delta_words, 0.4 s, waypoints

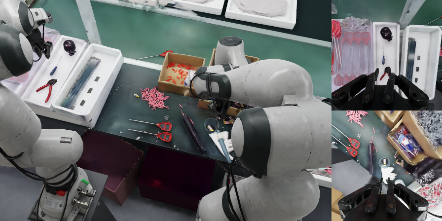R 225 976 589, 8 99 -13, 87 -1 49, 19. L -517 921 844, 2 100 10, 96 1 -28, 37. Camera 1151, 0 85 52, 100 0 0

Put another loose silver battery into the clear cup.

R down 2 near 8 ccw 1 tipleft 1 open 1 L right 1 up 1 tipaway 0 close 1
